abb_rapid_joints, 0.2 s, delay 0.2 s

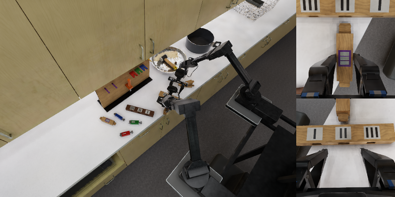R joints 2 57 -3 -131 -63 40, 418 -149 29, -20 67 -72, 96 29 0, 64. L joints -35 47 6 -29 24 64, 377 -18 25, 8 -31 -95, -96 -28 1, 30. Camera 85 525 1132, 35 -39 -86, -75 -67 0
T_ROB_R: MoveAbsJ [1.9,57.3,-3.5,-131.2,-62.7,40.2], vmax, fine, tool0;
T_ROB_R: g_MoveTo 64.2;
T_ROB_L: MoveAbsJ [-34.8,47.0,6.4,-28.9,23.6,64.2], vmax, fine, tool0;
T_ROB_L: g_MoveTo 29.9;

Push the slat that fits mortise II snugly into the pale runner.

T_ROB_R: MoveAbsJ [2.4,58.3,-3.8,-130.4,-62.7,40.1], vmax, fine, tool0;
T_ROB_R: g_MoveTo 65.2;
T_ROB_L: g_MoveTo 16.3;
